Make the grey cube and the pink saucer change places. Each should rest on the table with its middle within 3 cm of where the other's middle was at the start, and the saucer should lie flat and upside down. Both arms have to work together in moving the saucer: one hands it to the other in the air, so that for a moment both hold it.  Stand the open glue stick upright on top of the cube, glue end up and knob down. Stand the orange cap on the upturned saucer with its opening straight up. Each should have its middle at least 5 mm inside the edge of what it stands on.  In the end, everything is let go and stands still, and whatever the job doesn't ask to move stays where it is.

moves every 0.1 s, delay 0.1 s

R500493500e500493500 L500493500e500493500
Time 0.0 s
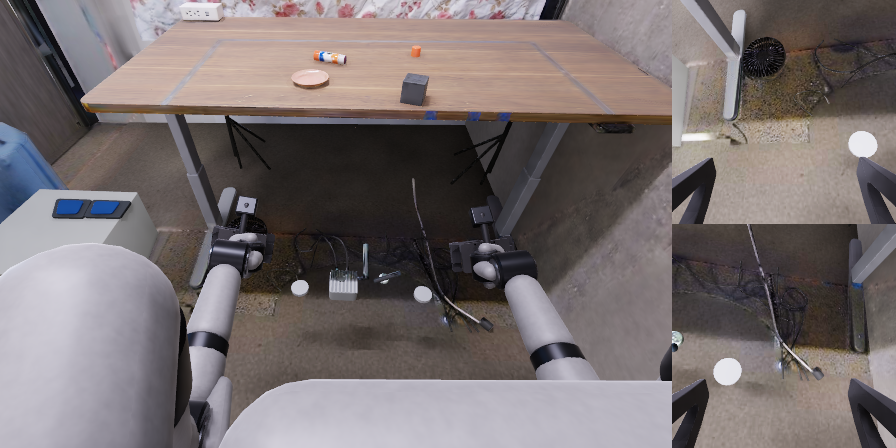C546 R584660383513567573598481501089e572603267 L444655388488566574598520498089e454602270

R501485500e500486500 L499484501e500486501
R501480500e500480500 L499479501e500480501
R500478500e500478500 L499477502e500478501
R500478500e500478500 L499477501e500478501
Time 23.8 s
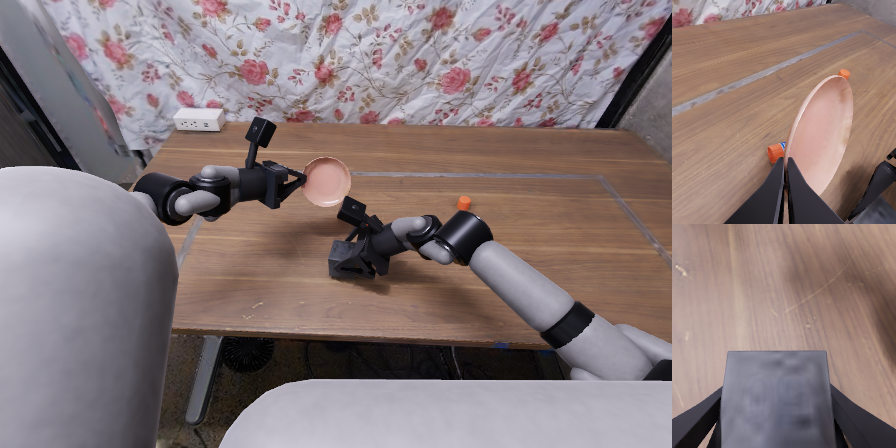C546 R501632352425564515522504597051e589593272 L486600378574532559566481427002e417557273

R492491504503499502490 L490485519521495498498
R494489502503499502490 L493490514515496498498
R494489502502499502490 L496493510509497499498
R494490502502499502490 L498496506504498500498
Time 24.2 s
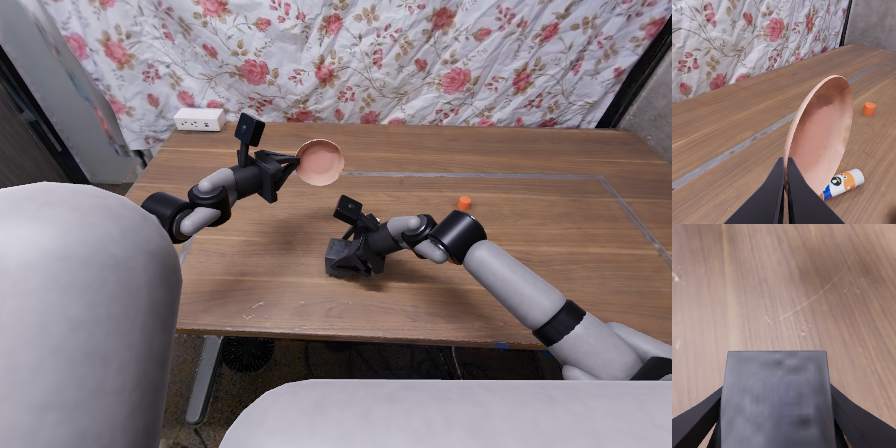C546 R500633353425564515522503597051e587593273 L483595384572513568569498428002e418564272

R494489502502499502490 L497496505
R495491501 L497497503
R497493500 L497497503
R498496500 L498497503
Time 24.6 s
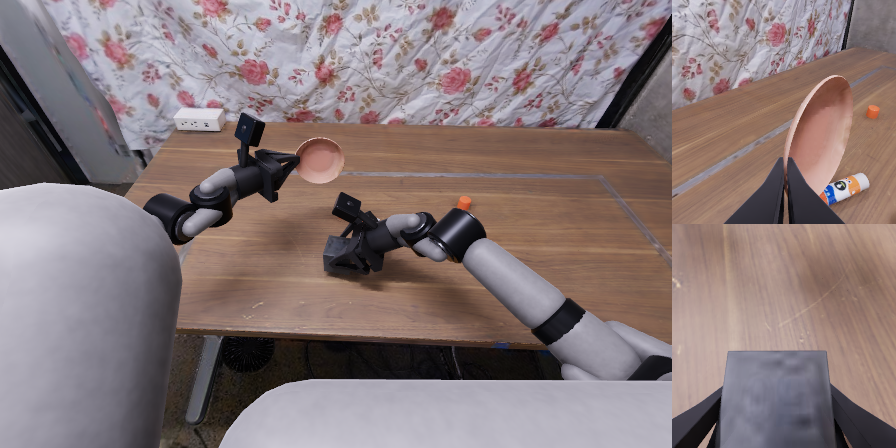C546 R499631354424563516522502598051e587593273 L483595384572512569569499428002e419565272

R499498500 L498497503
L498498502
L499498501
hold
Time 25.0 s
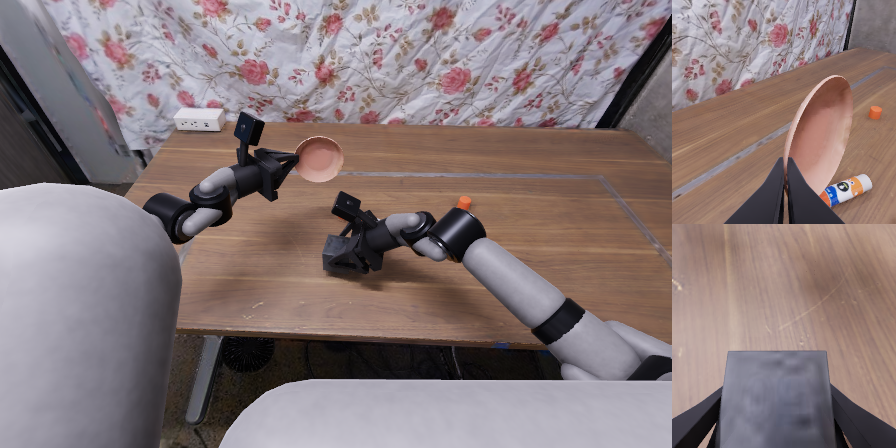C546 R499631354424563516522502598051e587593273 L482595385571511570570499429002e419565272

hold
R500504500
R500508501
R500511500
R502510499
R501509498
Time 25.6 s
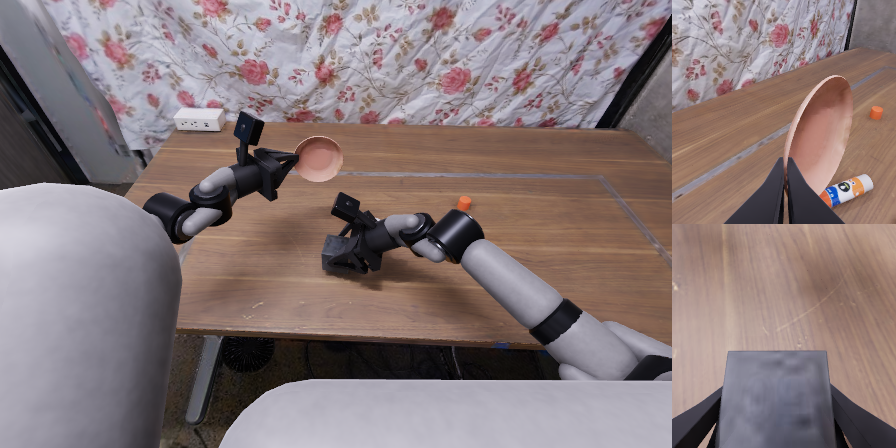C546 R499632354423562516521501598051e587594273 L482595385571511570570499429002e419565272

R501510498
R501512498
R501512498
R500509498
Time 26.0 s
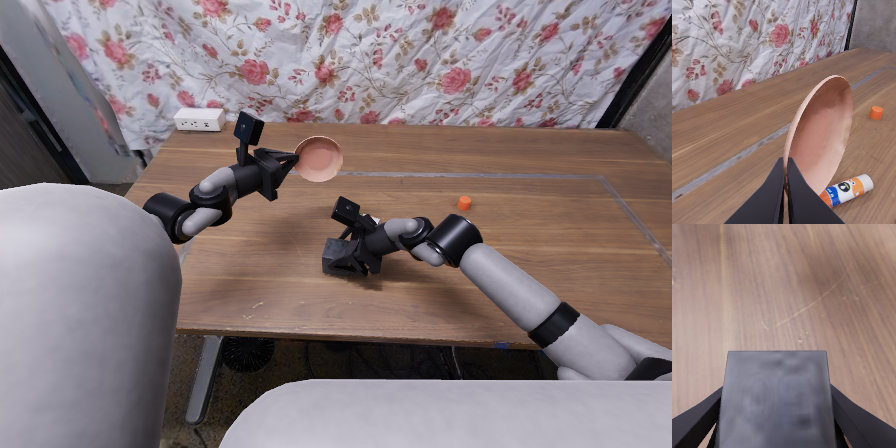C546 R499634354423562516521501598051e586594273 L482595385571511570570499429002e419565272

R501506498
R501504498
R501504498
R501504498
R501504498
R501503499
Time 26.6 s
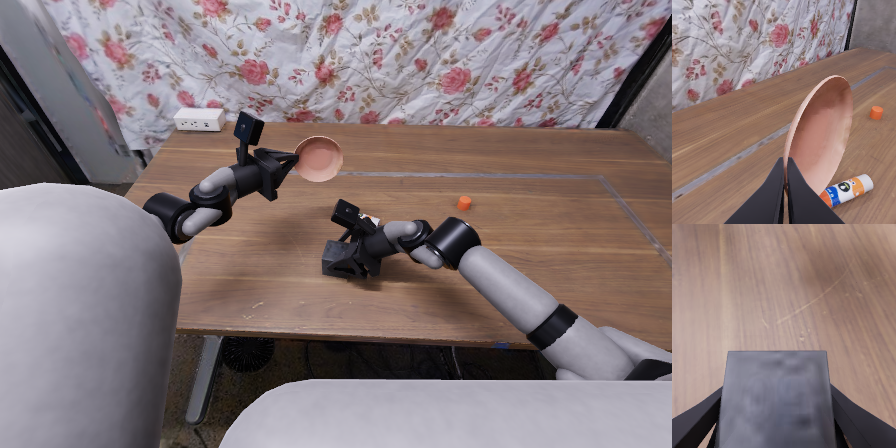C546 R499635354423562516521501598051e586595273 L482595385571511570570499429002e419565272

R501503499
R501502499
R501502499
R501502499
R501502499
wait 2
R501501500500500500525
R500501500500500500525
R500499500500500500523
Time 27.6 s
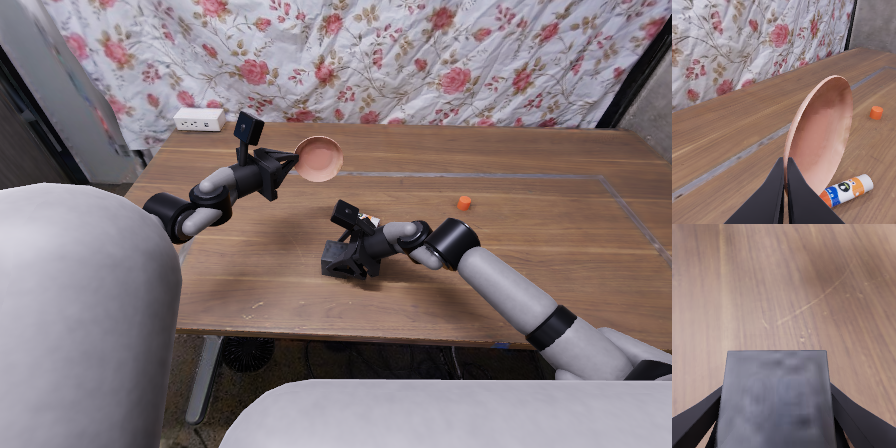C546 R498636354423562516521501598062e586595273 L482595385571511570570499429002e419565272

R499495501501500500506
R499494502
R499495502
R500497501
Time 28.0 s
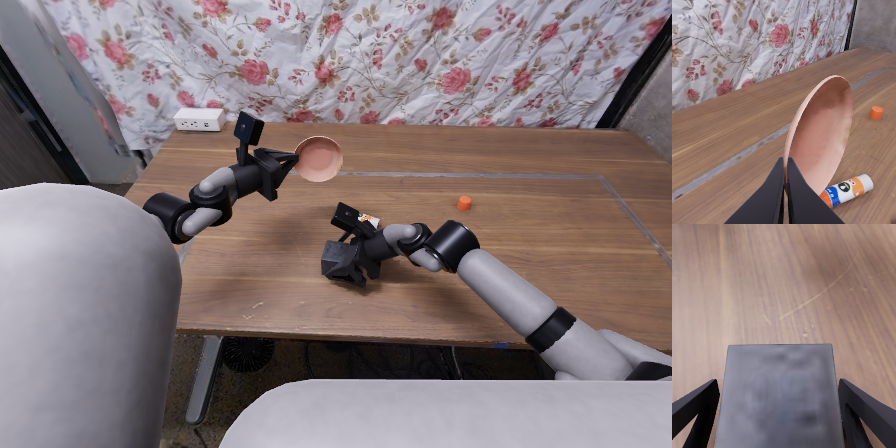C546 R498637353423562516522502598075e586595272 L482595385571511570570499429002e419565272

R505492500
R510485499
R521475499501502503500
R530467501500504506500
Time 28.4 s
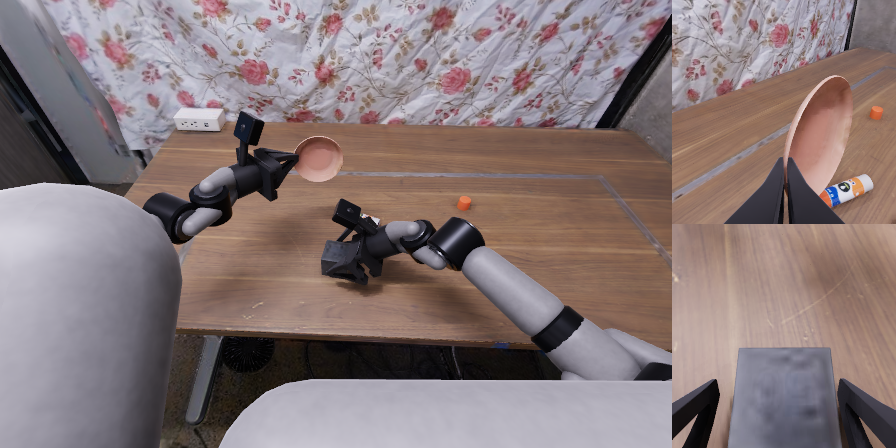C546 R500632353423561517522500598075e588594271 L482595385571511570570499429002e419565272

R527464507501507511487
R520466511501509516487
R512466520502512520481
R508465527503513521489
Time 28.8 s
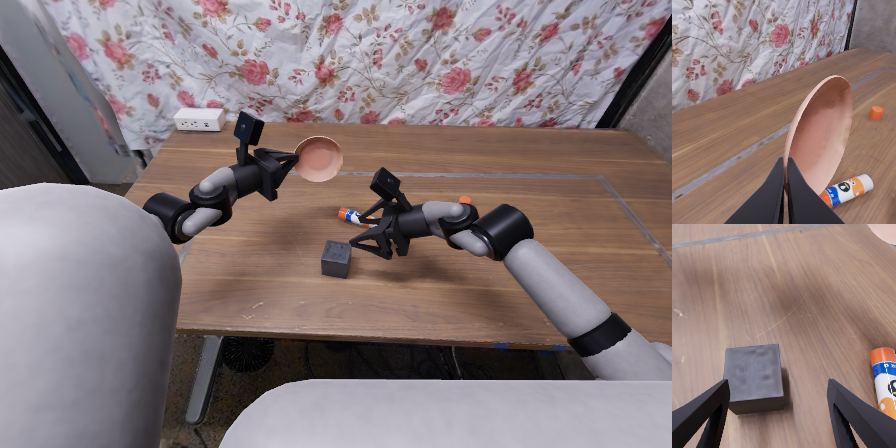C546 R511617359416547528533502594059e591596266 L482595385571511570570499429002e419565272

R501464532504513522484
R499466536504513522490
R493472535503513521485
R489475535503512520490
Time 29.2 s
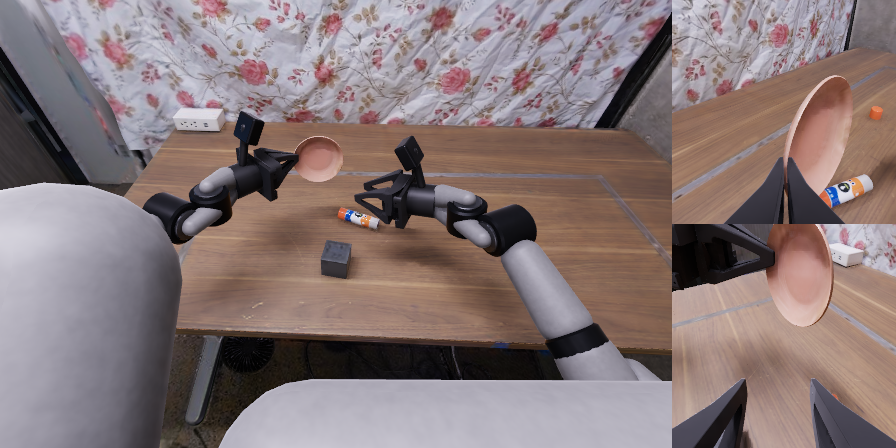C546 R512603372414519547549508587038e582602265 L482595385571511570570499429002e419565272

R489483525502508516491
R490489516501506511500
R495494508500503505500
R498499502
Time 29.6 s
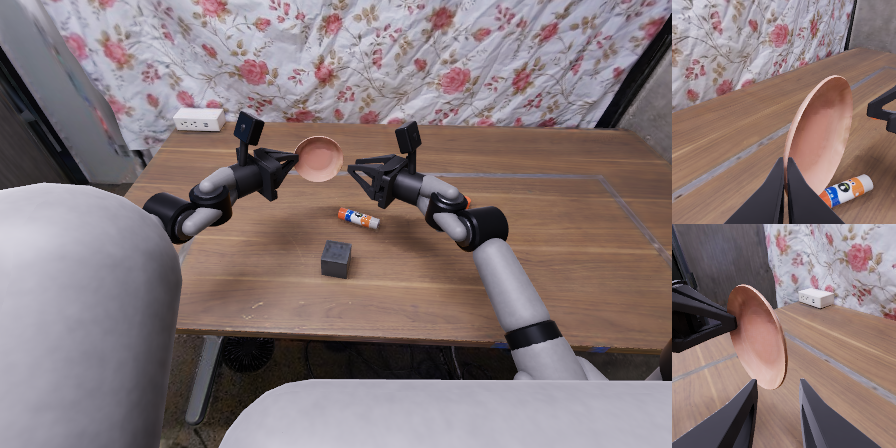C546 R508597381418502557556514581026e571604268 L482595385571511570570499429002e419565272

hold
hold
R495501505
R491501508
R491499508501499501500
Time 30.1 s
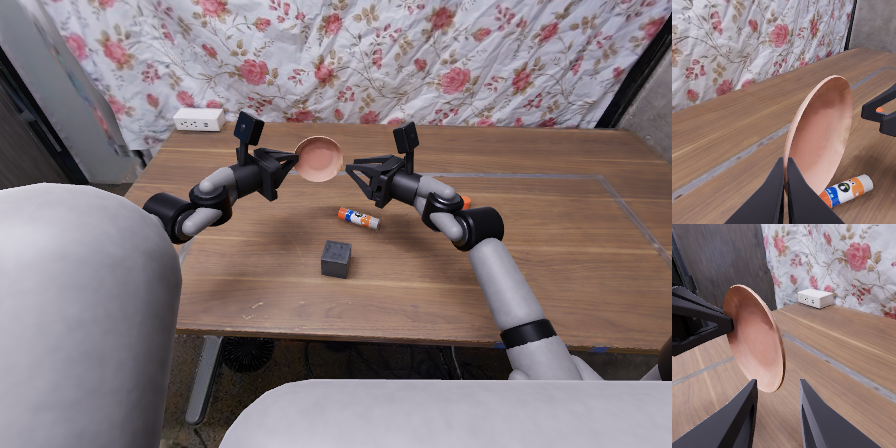C546 R507598382418502557556516581026e570604268 L482595385571511570570499429002e419565272

R493494507
R494497506
R493498505
R493498505
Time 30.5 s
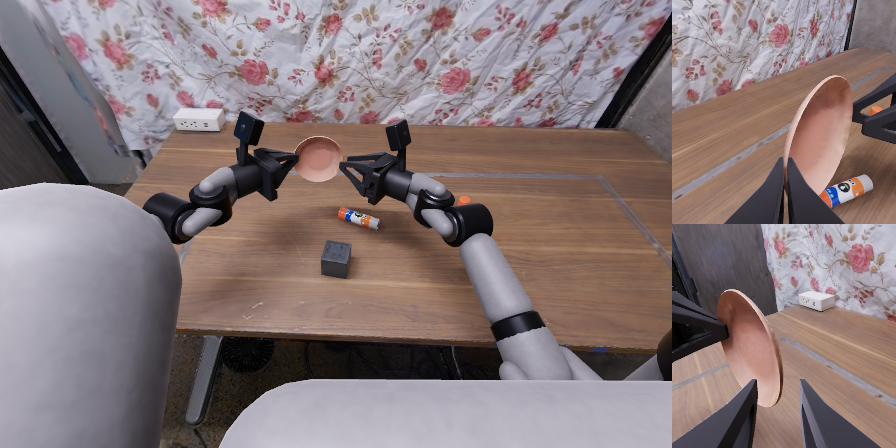C546 R504598385417501556556516581026e568604271 L482595385571511570570499429002e419565272

R495497504
R495497503
R495498505
R496498503
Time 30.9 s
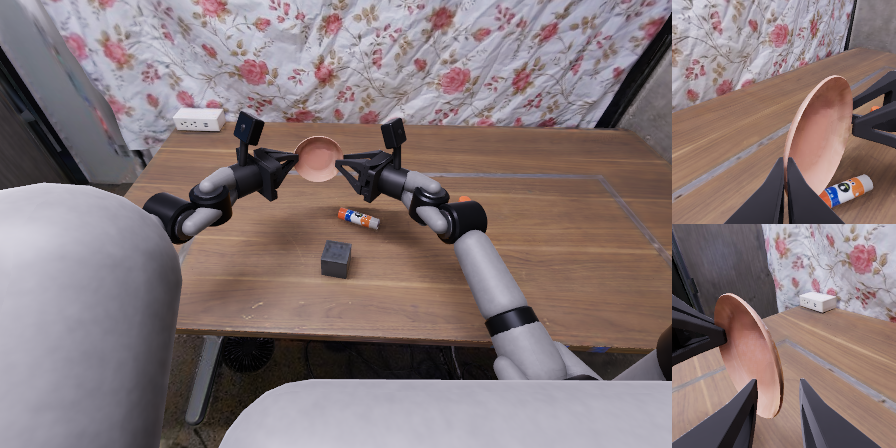C546 R502597386417501556555516582026e567603273 L482595385571511570570499429002e419565272

R498497502
R500497501500500500474
R500497501500500500474
R500497501501500500488
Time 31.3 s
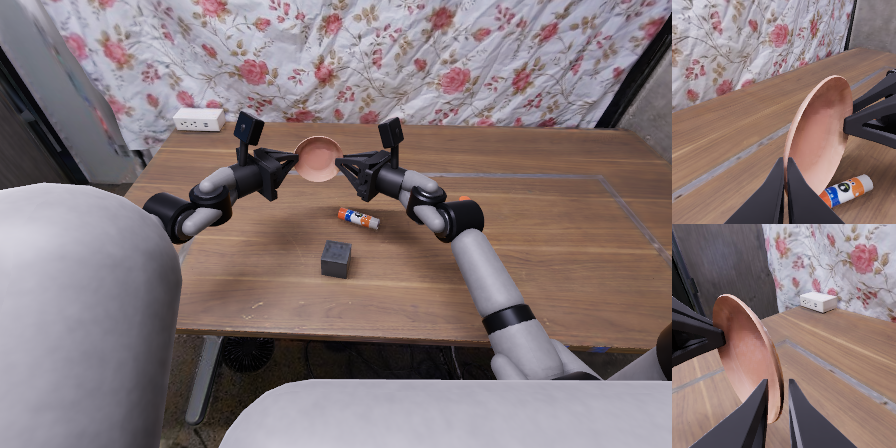C546 R502597387417501556556516582007e566603273 L482595385571511570570499429002e419565272

R500498501
R500498500
R500498500
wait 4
L500500500500500500524
L500500500500500500524
L500499500500501500518
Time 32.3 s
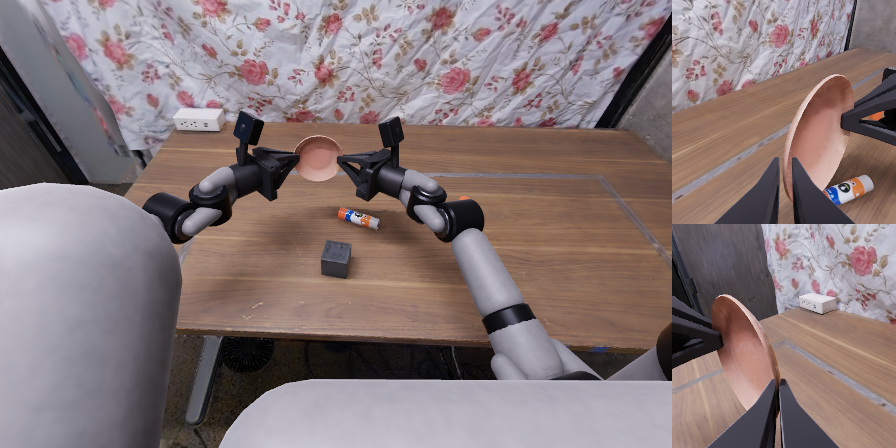C546 R502597387417501556556515582002e566603273 L482594385571511570570499429015e419565272

hold
hold
hold
hold
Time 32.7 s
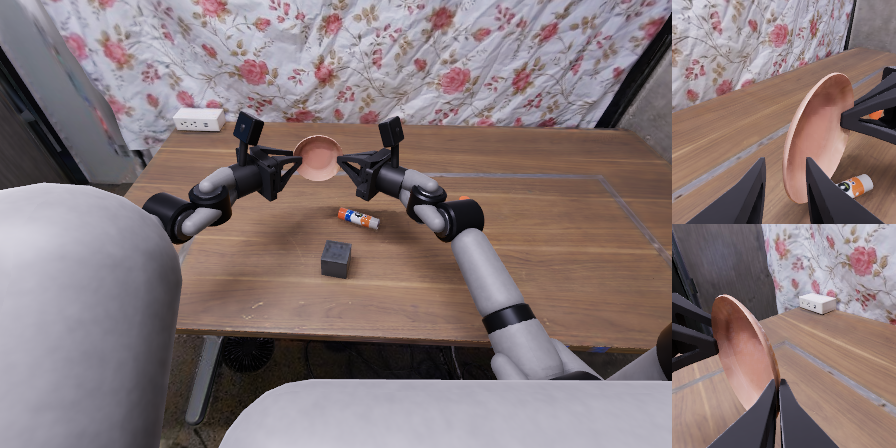C546 R502597387417501556556515582002e567603273 L482595385571511570570499429025e419565272

L495499495
L490498490
R503500497502500498499 L487499483499502504500
R507501494504500497499 L488500480498504507500
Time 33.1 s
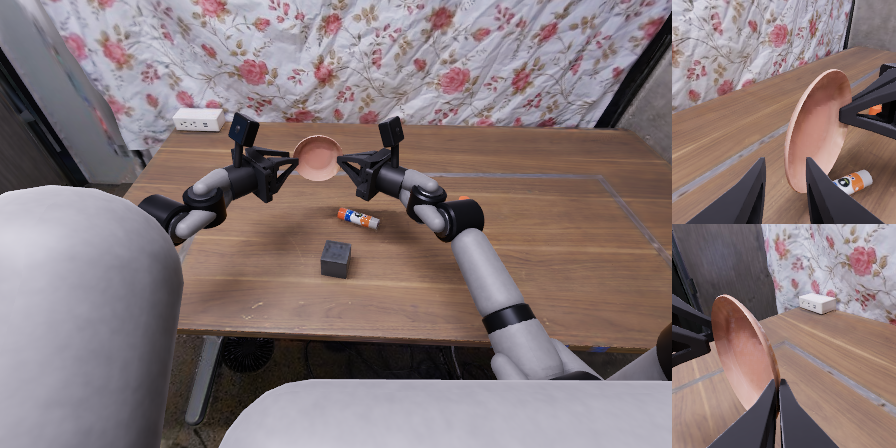C546 R502597387417501556556515582002e567603273 L480594383571512569569501428025e417563270

R514501486509499493499 L497503486498507511500
R521506480512499490499 L506506492497509514500
R524509477514499488499 L514508498496510516505
R526510477514499488499 L516505501497510515505
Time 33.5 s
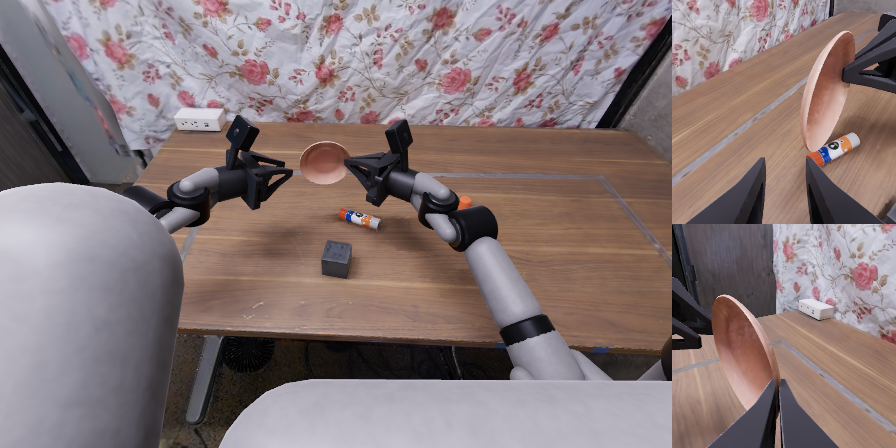C546 R507596381416500555555497584002e573603268 L479597378575527561561509421026e415556269

R526509476514499488499 L519505503498510515505
R526509476514499488499 L517508503497510516500
R525509476514499487499 L517508503496510516500
R525509476514499487499 L517505505497510516500
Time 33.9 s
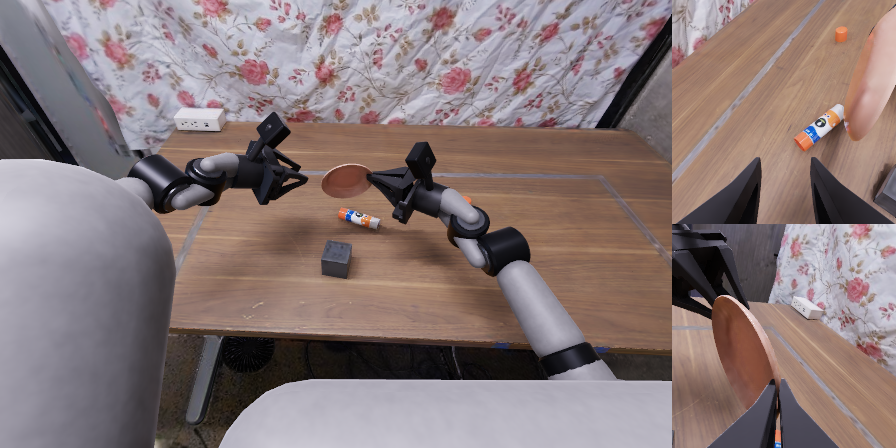C546 R517597372416503554551470581002e582604259 L486601378574546548545518413031e417555275

R524509476514499488499 L518505505498510515505
R524510476514499488499 L518506504497510515505
R524510476514499488499 L517508503497510516505
R524509476514499488499 L517507505497510516500
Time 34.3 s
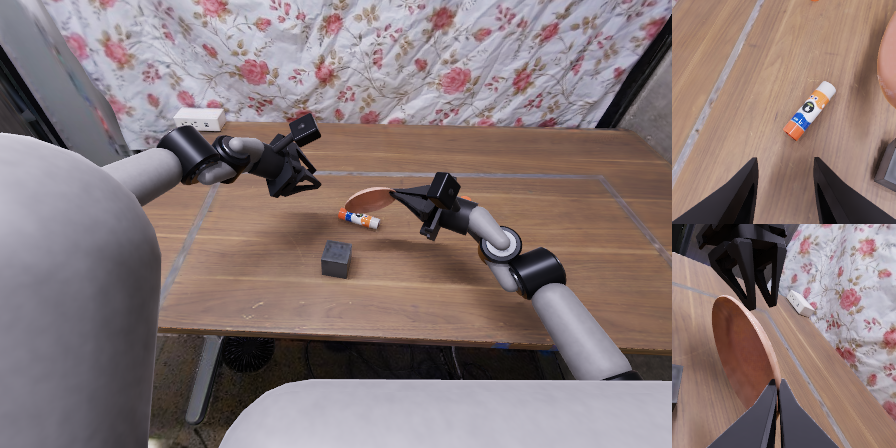C546 R527600363416506553542445572002e589602251 L492605380568564535527523407035e423553283

R524509477514499488499 L517506505497510515500
R523509476514499489499 L517506505497509515500
R523509476515499489499 L517507504497509516500
R522510476515498488499 L517507504497510516500
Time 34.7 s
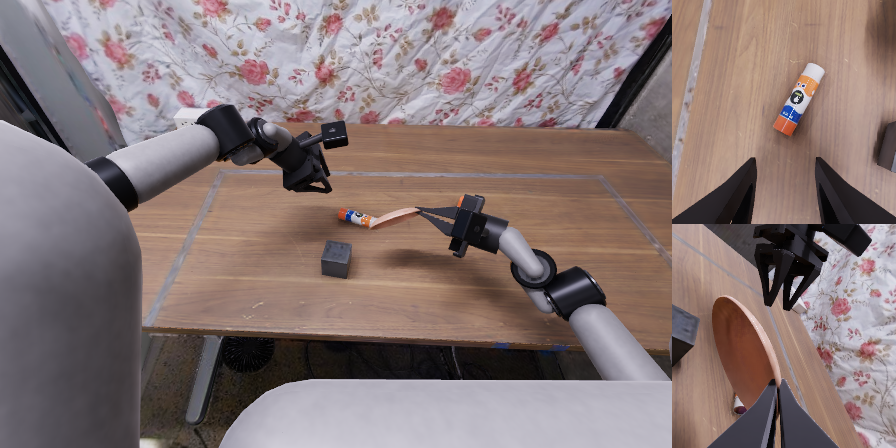C546 R537602354416508554530424558002e595600243 L498609381555580523509522403037e430551291

R523511477514498488499 L517506505498510515506
R523511477514499489499 L516507505498510516506
R523513477514499489499 L516509504497510516506
R523514477513499489499 L517509504497510516500
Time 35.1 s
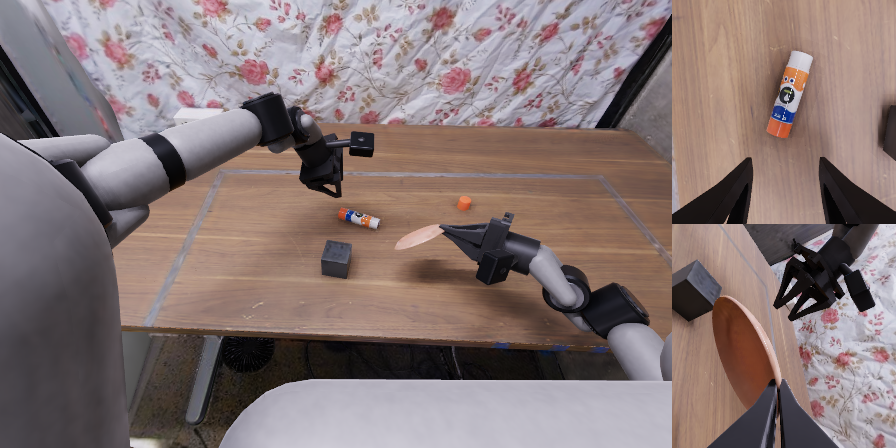C546 R546605346416510554514409539002e597599237 L503614383538592513490518402042e441548299

R523514478514499489499 L517508504497510515500
R522513478514499490499 L517509503497511515500
R523516478513499491499 L516510503497511515500
R522517478512499492499 L515511503497511515500
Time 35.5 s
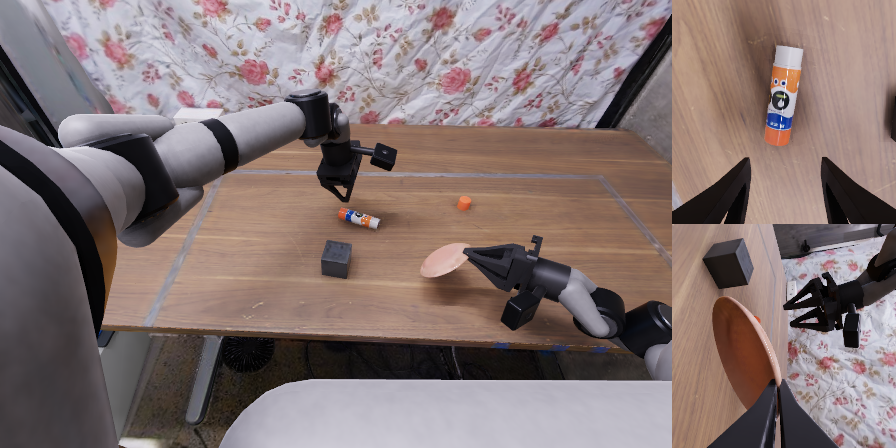C546 R555610337417514554496402519002e595600231 L508619385517598505473509404044e454547306

R514511487506500496499 L512505501499507509500
R509511490502501500499 L510505500499504505506
R510513490 L505508501499504505506
R511517490501501500499e500498494 L503510501499503505500
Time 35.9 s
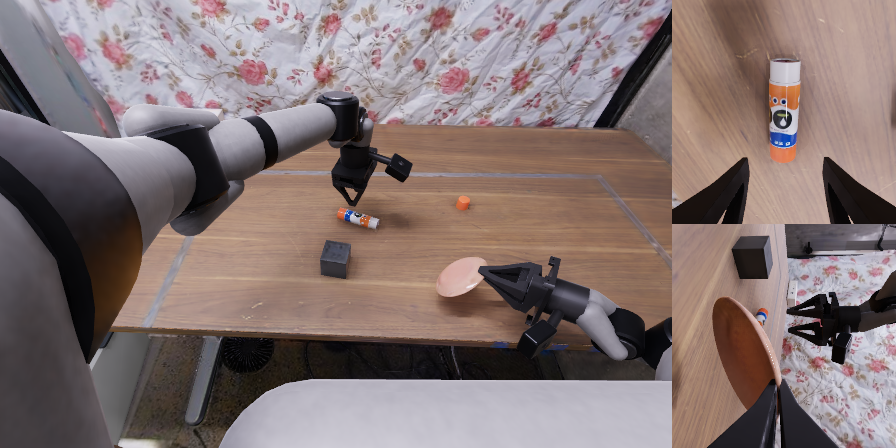C546 R561615331418514555489401510002e591602229 L512622385505600502464503407047e465546309

R508512491e504496494 L506507500499503504500
R507510492500500499499 L506507499499503503500
R505507495 L504505499
R504506496 L502505499
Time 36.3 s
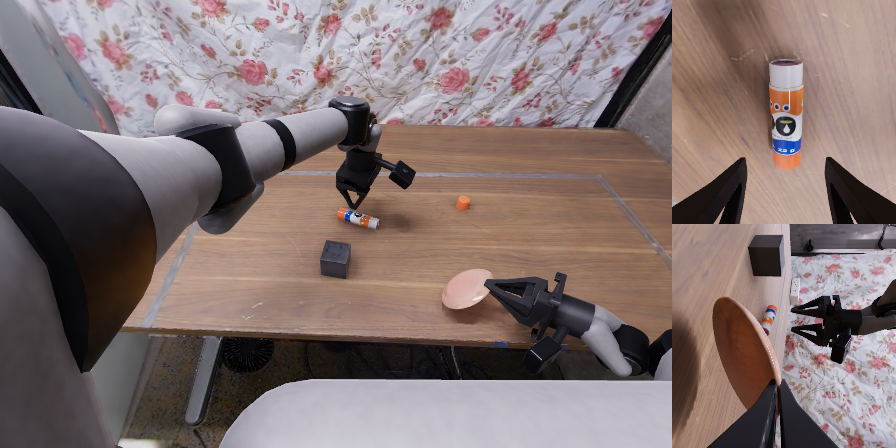C546 R564620329418514556489401508002e590602228 L513625386500600501460501408049e470547309

R503506496 L501505500500500501500
R504506496 L501506500
R503506496 L503506500
R503506497 L502506500500501501500
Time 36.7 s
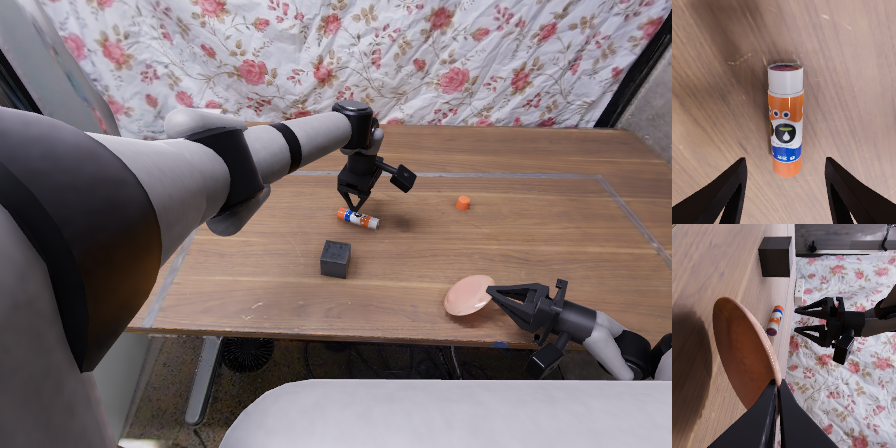C546 R565623327418515555488401509002e590602228 L513627386498600501460500408049e472547310

R503504497e503497499 L502505500
R502502498e505496498 L503503500
hold
R499501498
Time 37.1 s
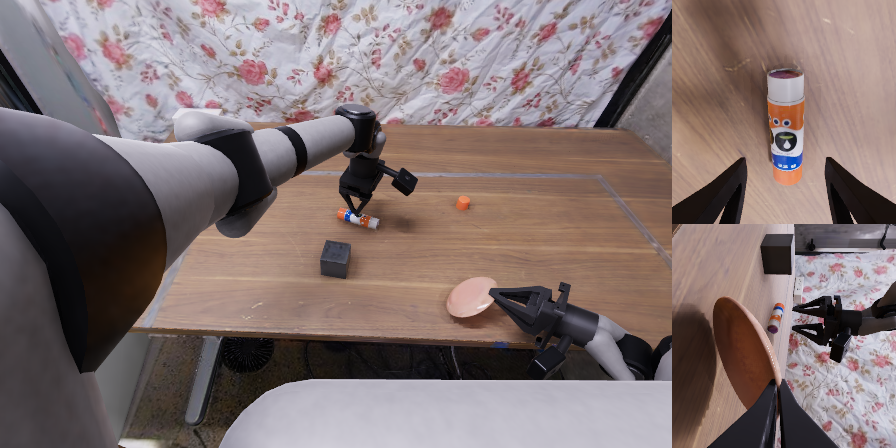C546 R566624327418514556488401508002e590602227 L514629386497600500460499408049e473548310

hold
hold
hold
hold
hold
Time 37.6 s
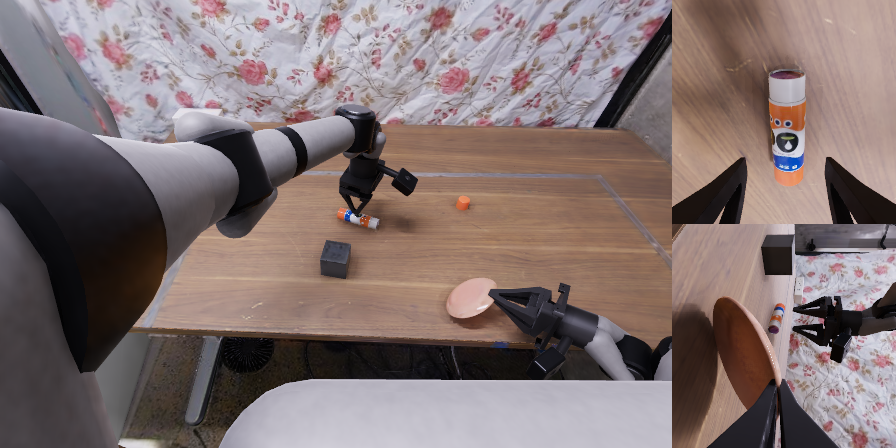C546 R566624327418514556489401508002e590602227 L514629386497600501460500409049e474548310

hold
R503500497500500499514 L500507499
R505499494499500498506 L501516499
R508501491497500496513 L502524497
R511500490497500494509 L505527496
R509504492495499491515 L505518496
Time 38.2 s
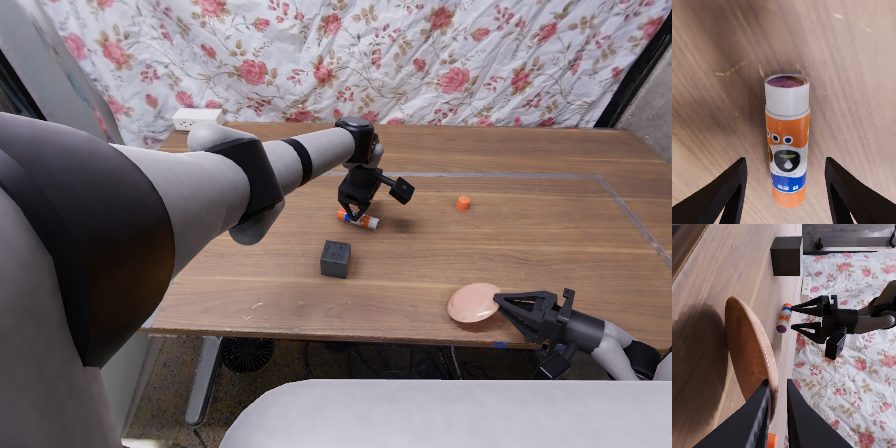C546 R568625324419519556485402512013e592601225 L514636386497600501460500408049e476551310

R507508494493499489510 L505510497
R505508497493499488509 L502503500
R505507499493500488505e517484495
R503507499493500488506e516485496 L501498500500500500460
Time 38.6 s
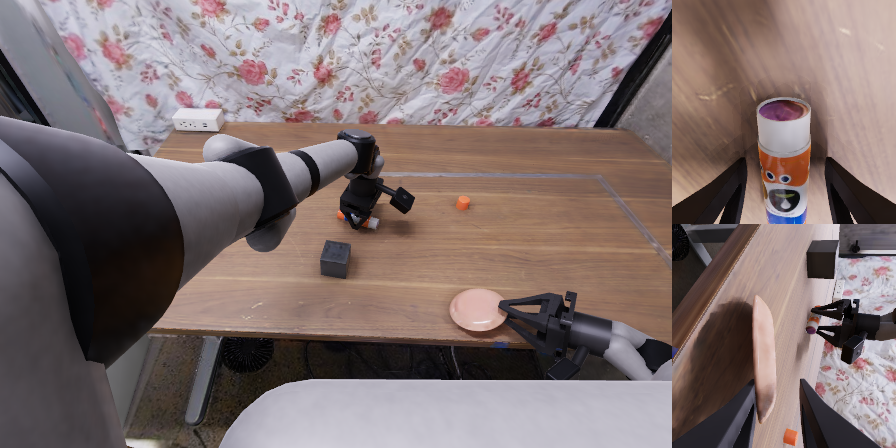C546 R571629322423536552471407521027e596597222 L515640385497600501460500408049e479553309

R503508499493500488500 L501498500500499500460
R502508500493500488500 L501498500500499500465
R502507500493500488500 L501498500500500500475
R504504499495499491500 L501499500500500500475
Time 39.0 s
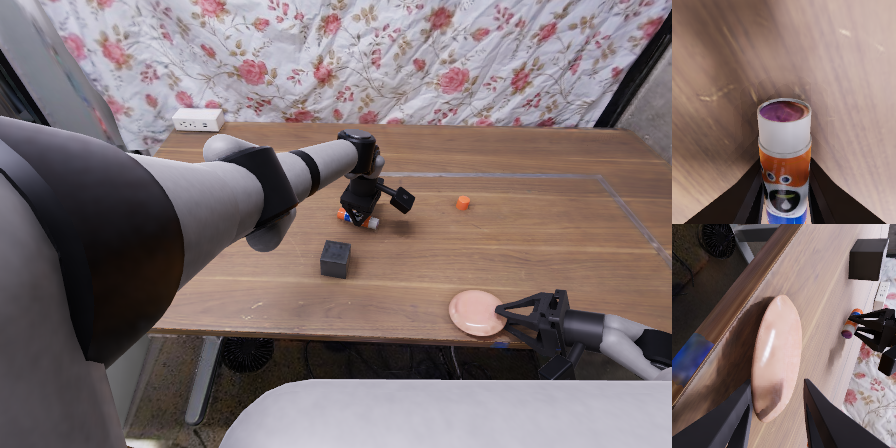C546 R572634321431554547456416532031e601592221 L515640385497600501460500408026e479553309

R507502497496499493500 L501499500500500499475
R510496496498500496500e498500497
R510491496e494503496
R508490497
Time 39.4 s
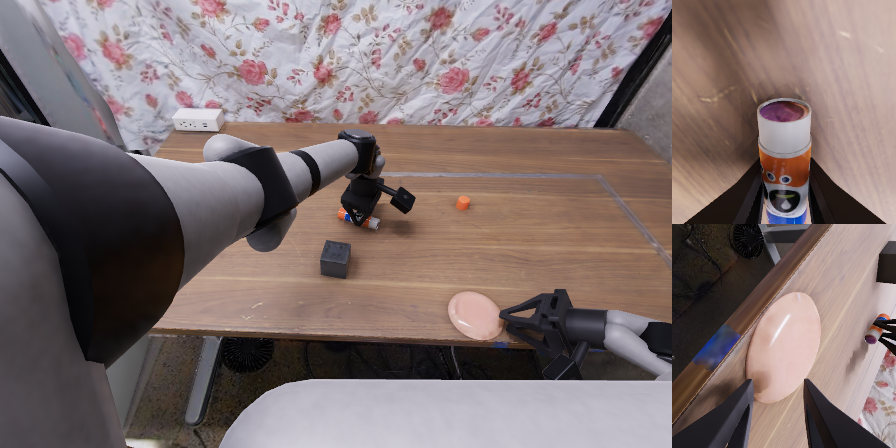C546 R574634319435563543448422535031e603590220 L515640385498600501460500408026e479553309

R506493498
R505494498
R504493498
R504491499e496503499
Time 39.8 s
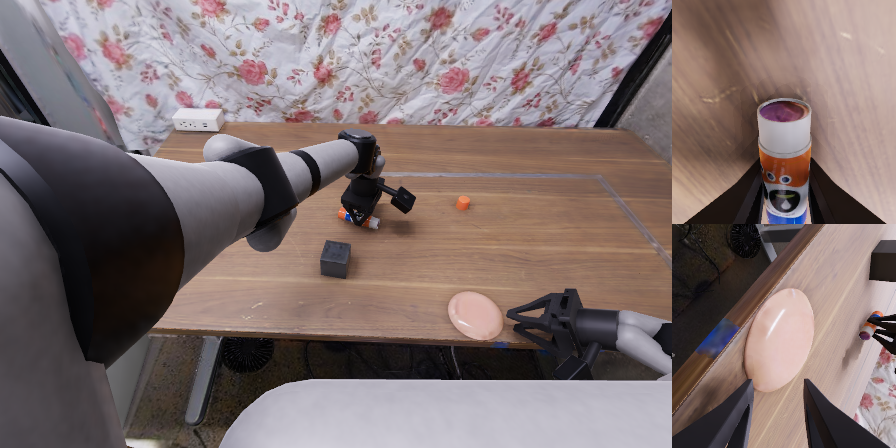C546 R576632318435562544449421535031e602590219 L515640385498600501460500409026e479553309

R504491498e495503499
R504491500
R504493502
R502496501
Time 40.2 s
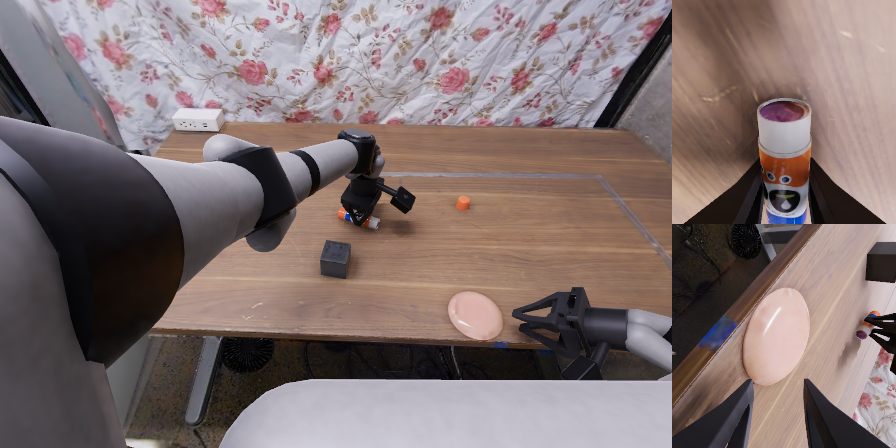C546 R577630317435562543449422535031e602591219 L515640385498600501460500409026e479553309

R502497502
R502497501
R502497501
R502497502
R502498502
R501498501
R500498501
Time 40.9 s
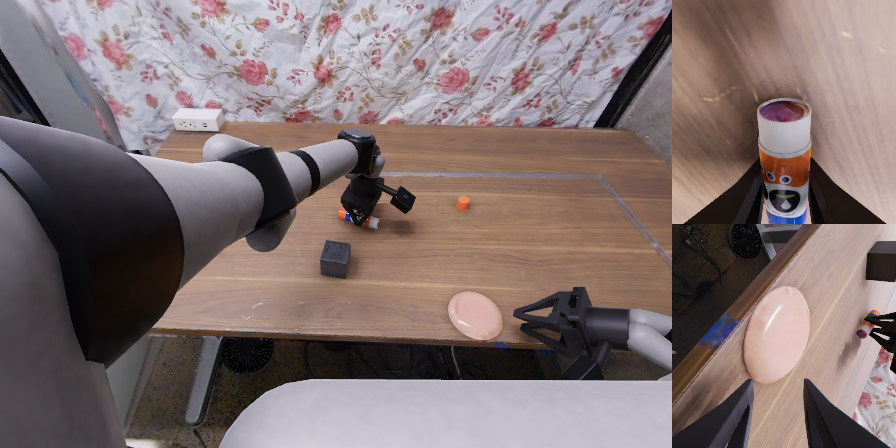C546 R577630317435562543449422535031e602590219 L515640385498600501460500408026e478553309

R500498501
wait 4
R500496503498502501500 L499493499500499499490
R501493507497505501500 L499487498500499498490
R503491514493509502500 L496481499500497494490
R501489518489512503500 L493477499500494489490
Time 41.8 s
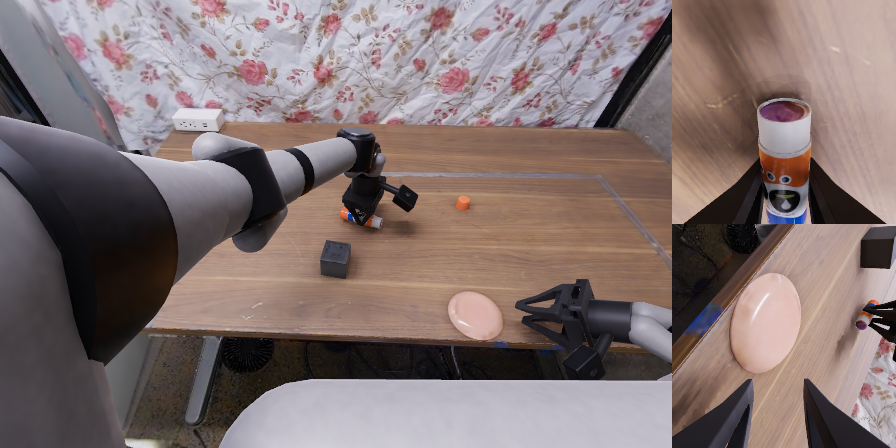C546 R578627320436562546453422540032e603590219 L517637384503600500460501408026e474553309

R501490523488513503506e504498508 L490479497499493485490
R500492525488513503506e501503511 L488483496499493484490
R501492530489515504505 L488485495499492484490
R501491530489514504500 L491486493499492483490
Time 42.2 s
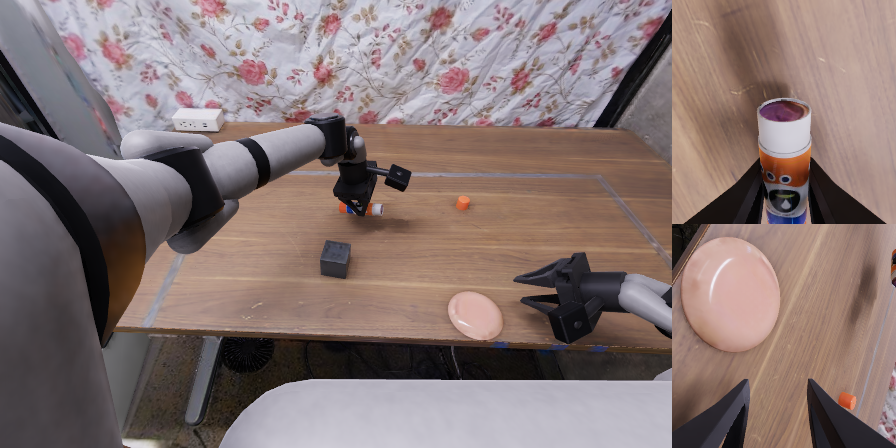C546 R580623330443567547467429562037e605588222 L516628382525597500469508405026e460552307

R501494530488514504500 L491488491499492482490
R501494530488514504500 L490489490499492482490
R500494531489513503500 L489490489499493483490
R501495531489514503500 L491489488499494483490
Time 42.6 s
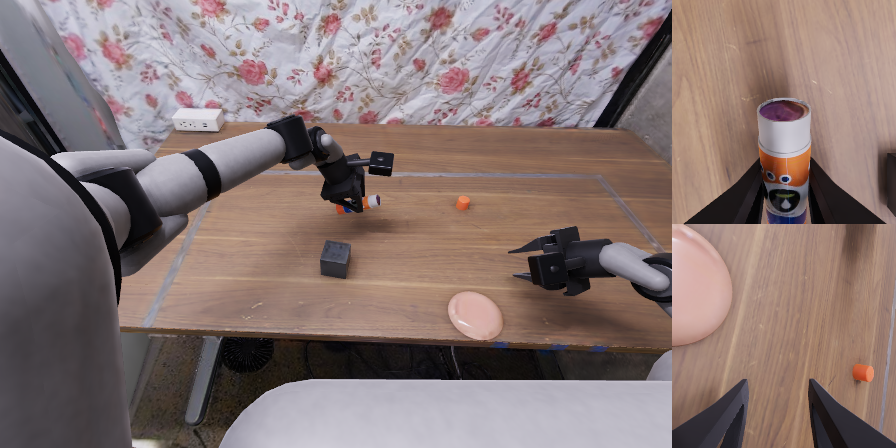C546 R581622342448572547487439578038e607588230 L514622379549587503482513403026e446554301

R501495531489514503505 L492489488499493482490
R501494531489514503505 L492490488499493482490
R503495532489514503500 L491492487499493482490
R505496533489515503500 L491492486499494482490
